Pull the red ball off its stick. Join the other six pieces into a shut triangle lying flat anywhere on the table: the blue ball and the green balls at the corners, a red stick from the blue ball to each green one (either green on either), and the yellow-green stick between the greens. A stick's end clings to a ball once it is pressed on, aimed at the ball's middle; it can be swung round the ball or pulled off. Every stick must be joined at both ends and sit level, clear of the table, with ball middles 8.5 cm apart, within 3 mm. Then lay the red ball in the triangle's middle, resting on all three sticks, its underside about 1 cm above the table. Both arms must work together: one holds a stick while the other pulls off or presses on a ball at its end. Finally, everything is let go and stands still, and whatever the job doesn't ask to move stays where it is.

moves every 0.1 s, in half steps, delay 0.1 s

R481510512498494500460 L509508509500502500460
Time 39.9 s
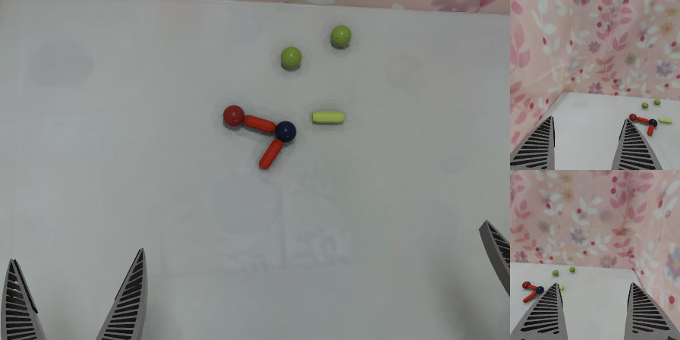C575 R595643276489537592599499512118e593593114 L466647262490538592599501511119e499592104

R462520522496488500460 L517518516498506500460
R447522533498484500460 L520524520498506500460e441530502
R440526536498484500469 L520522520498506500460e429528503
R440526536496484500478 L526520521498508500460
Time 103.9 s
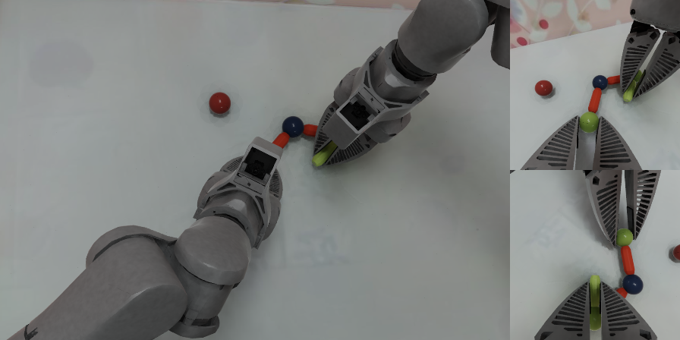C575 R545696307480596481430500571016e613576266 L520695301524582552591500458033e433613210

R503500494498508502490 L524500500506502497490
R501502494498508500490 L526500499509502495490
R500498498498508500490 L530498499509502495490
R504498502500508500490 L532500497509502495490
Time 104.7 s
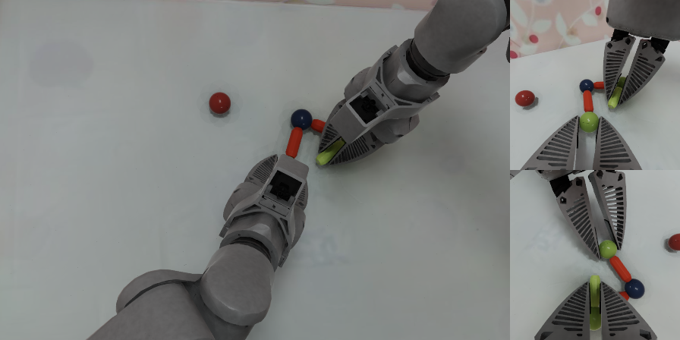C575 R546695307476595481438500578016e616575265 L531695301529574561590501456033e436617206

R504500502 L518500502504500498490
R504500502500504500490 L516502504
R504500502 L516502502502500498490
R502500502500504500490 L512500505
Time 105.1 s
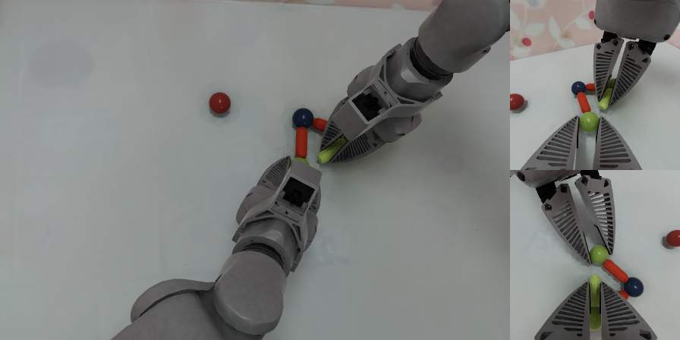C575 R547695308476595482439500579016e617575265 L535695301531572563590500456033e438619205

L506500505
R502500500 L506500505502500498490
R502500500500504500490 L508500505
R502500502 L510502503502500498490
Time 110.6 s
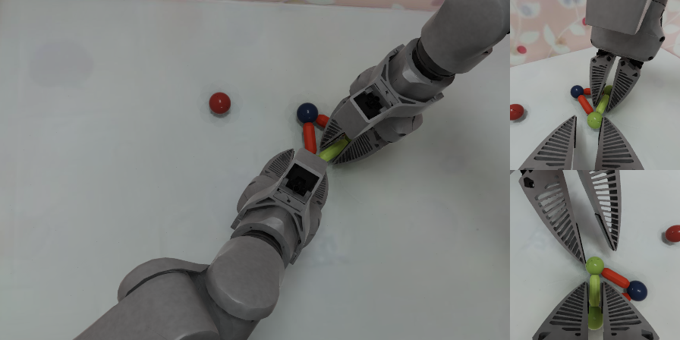C575 R548696308475595482441500581024e617576265 L535688302535574557586499448046e436615210

R502498504 L456486556491514511507
R505478507 L458484556491516509500
R511460511 L460490554487522511500
R509462513 L454484560495514512500
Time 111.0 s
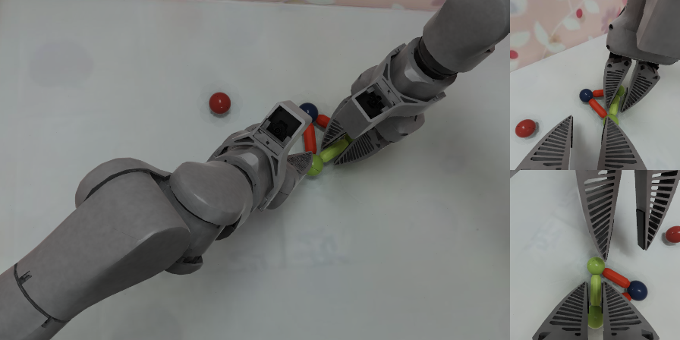C575 R548694308476595481441501581024e618575265 L528687310538582543577498436055e434603222

R516456524500508502500 L459482552495514510500
R527444531497514506500 L458490542491520511500e504416559
R527446535499514506500 L453484550495516512500e507416555
R532456545497520510520 L446474559499516512500
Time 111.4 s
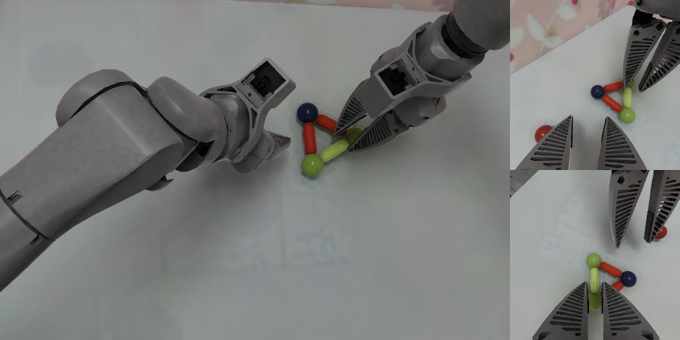C575 R552686312472594481446501584024e622572264 L521687316538587531567498426055e435590234

R537460552495528514520 L443484549495524514500
R533480537495522508511 L462482540497516510500
R529486529495520508500 L466478537501514508500
R527482533495520512500 L464496519497518510500
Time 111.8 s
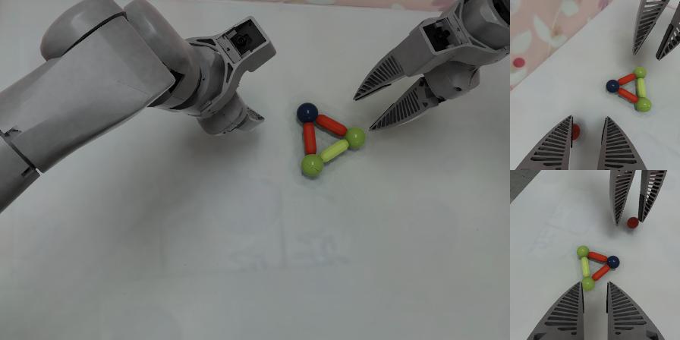C575 R557679320463592483459500591042e626572262 L512685322534591522557499418055e438577242

R533484533497520510500 L462492522497518508500
R520494518497512506500 L480490520502510504500
R515492515498510504500 L482492518502508504500
R513492515499512506500 L479500510499510506500
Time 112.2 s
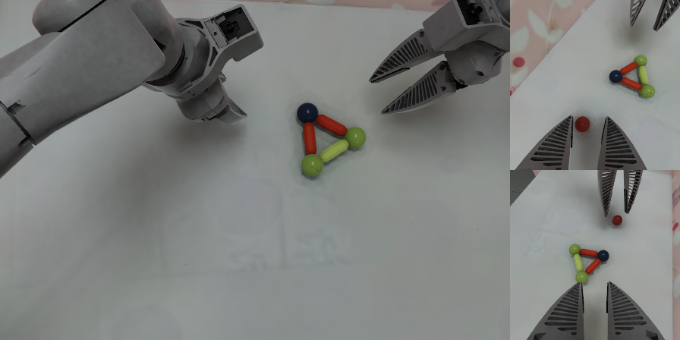C575 R562676325456589486470500595042e628574261 L507685323532593517548499412055e440571245

R515492515499512506500 L479498514499510506500
R515494515500510504500 L483498510500508504500
R511496513500508504500 L487498511502506504500
R509496509498506504500 L487498509502504504500
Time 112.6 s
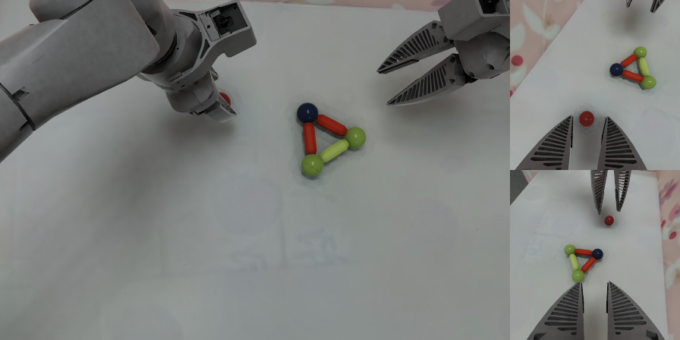C575 R564674328452587489476500597042e630574260 L503685324530594514543499409055e442569247

R509496507498506502500 L489500507500504502500
R507496509500506502500 L487500507500506502500
R507496509500506502500 L487500507500506504500
R505496511 L489500507
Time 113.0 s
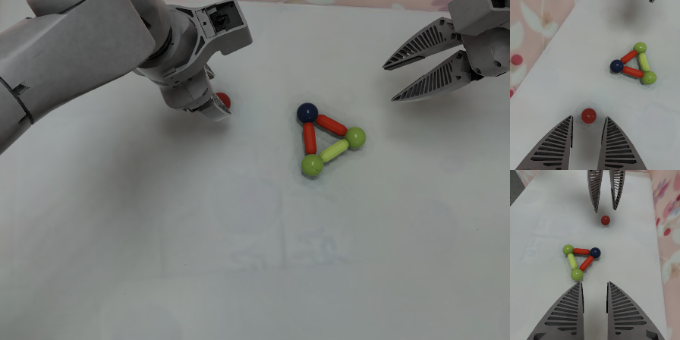C575 R566674329451586489480500598042e630575260 L501685325529595512540499408055e443568247

R503498508 L493500507
L494500503
L496500504
L496502504
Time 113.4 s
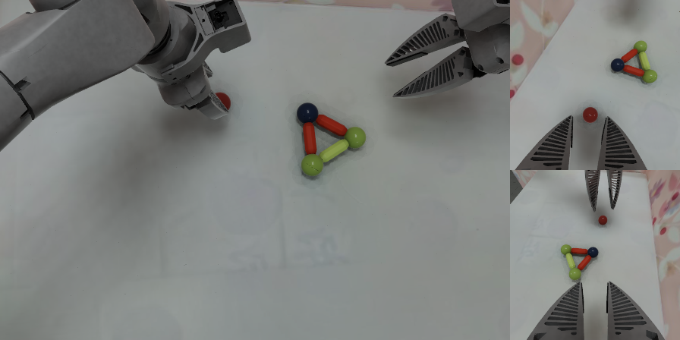C575 R566673330450586490481500598042e630575260 L501685325529595512539499408055e444567248

L496502502
L496502502
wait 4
L504518502
L508536503
L512548499
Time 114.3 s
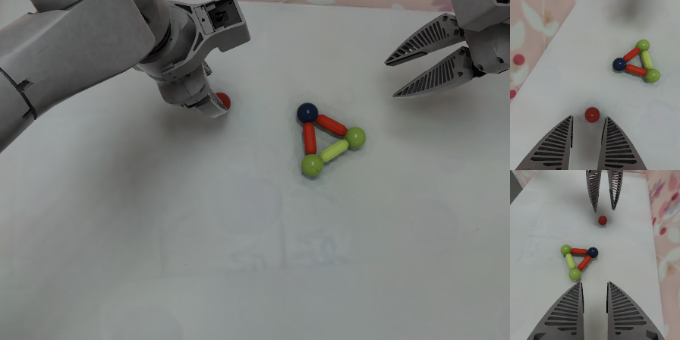C575 R566673330450586490481500598042e630575260 L501686326528595512539500408055e444568248

L512548497
L510536497
L508528497
L504520498
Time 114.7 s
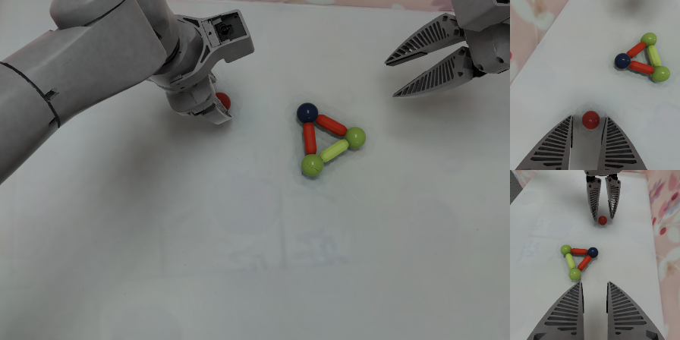C575 R566673330450586490481500598042e630575260 L503694327528595512539500408055e448572249

L504514496
L502508498
L500506498
L500504498500500500460
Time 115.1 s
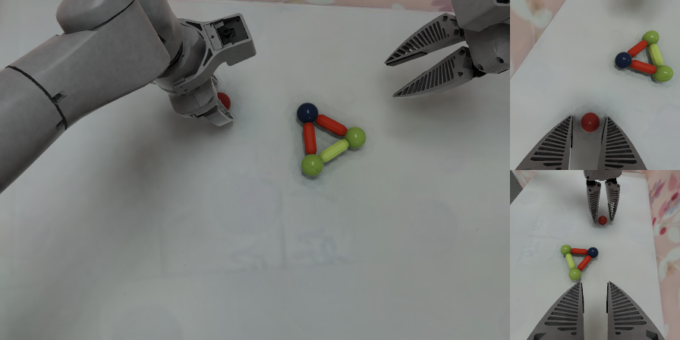C575 R566673330450586490481500598042e630575260 L503696327528595512539500408055e449573250

L500502498500500500460
L500502498500500500465
L500500498500500500469
L500476498500500500469
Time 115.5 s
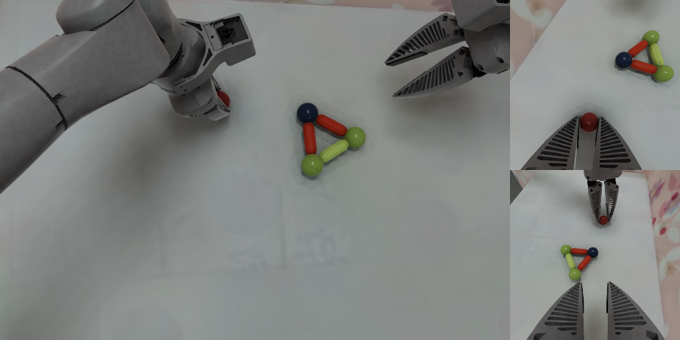C575 R566673330450586490481500598042e630575260 L503696327528595512538500408032e448573250

L500452498500500500469
L529436493500506500490
L560434486500512498490
L576458481500516498490
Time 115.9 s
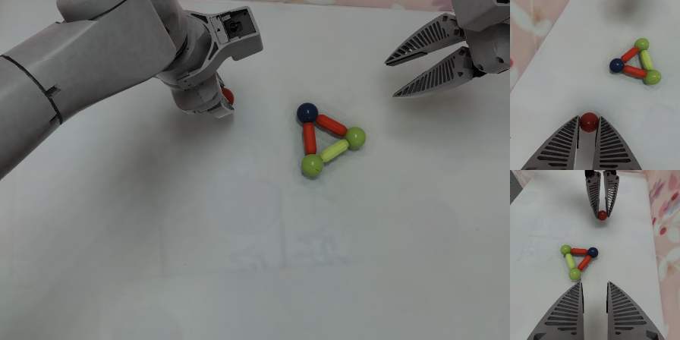C575 R566673330450586490481500598042e630575260 L506688325528595511536500407032e448570250

L576484479500516500490e525508512
L577496477498516500490e531514513
L554504477498510500490
L550502481500510500490
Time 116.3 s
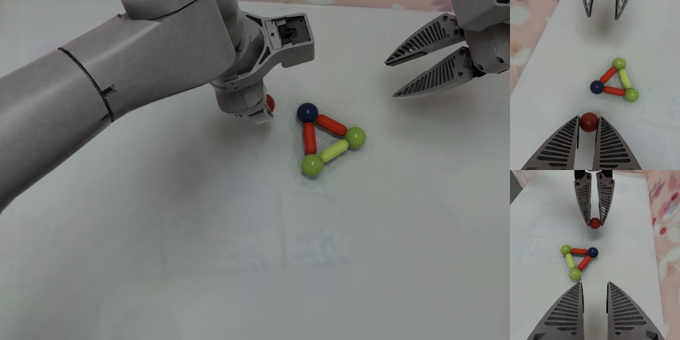C575 R566673330450586490481500598042e630575260 L520684321530595508526500403032e452570252

L560502480500514500490
L571502477500516500490
L552498485500510500490
L541496490500508500490
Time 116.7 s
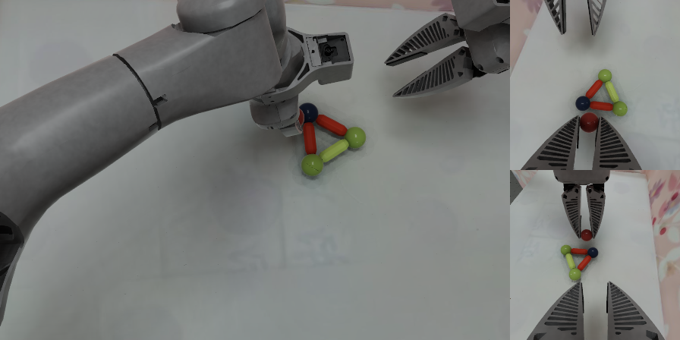C575 R566673330450586490481500598042e630575260 L532685317530595505517500401032e458570254

L537498492500508500490
L537496494500508500490
L531496495500506500490
L524496496
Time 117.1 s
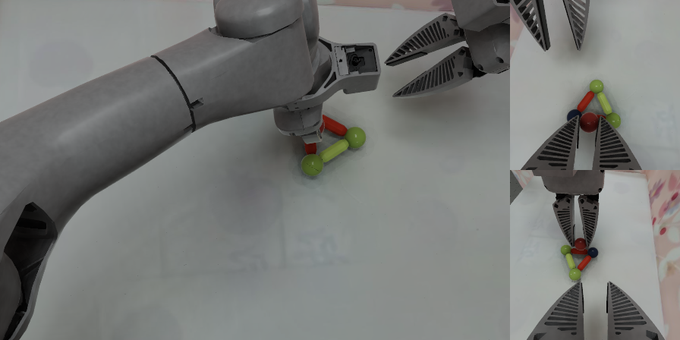C575 R566673330450586490481500598042e630575260 L539686315530595503512500401032e462571256

L518496498500504500490
L512496499
L512496499502504500490
L510496501
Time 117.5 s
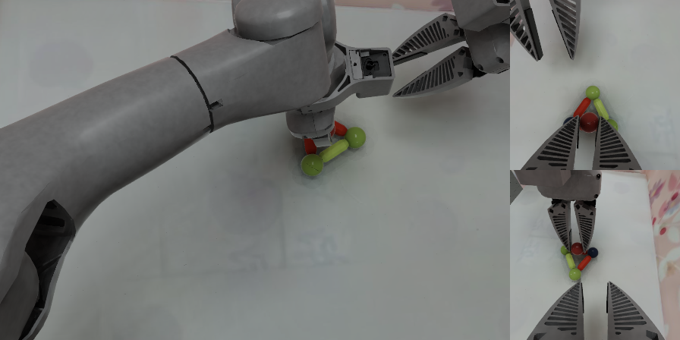C575 R566673330450586490481500598042e630575260 L542686314530595502510499400032e465571256

L512496499
L512496499500502500490
L512496499
L506496503
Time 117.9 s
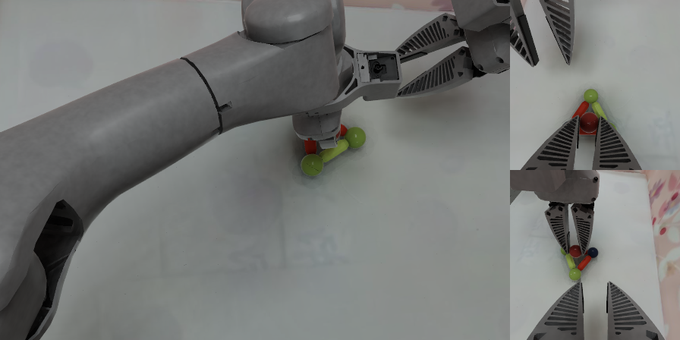C575 R566673330450586490481500598042e630575260 L544686313530595502508500400032e466571256

L502496502e496506498
L500496504e496506498
L500502496
hold
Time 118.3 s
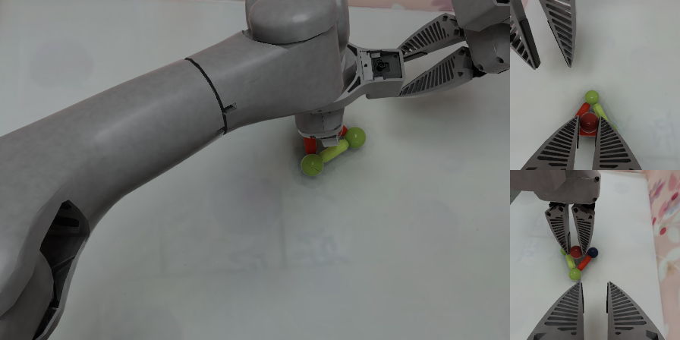C575 R566673330450586490481500598042e630575260 L545685314530595503508500400032e466572256

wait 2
L500514498
L500528498
L500532500
L500528500
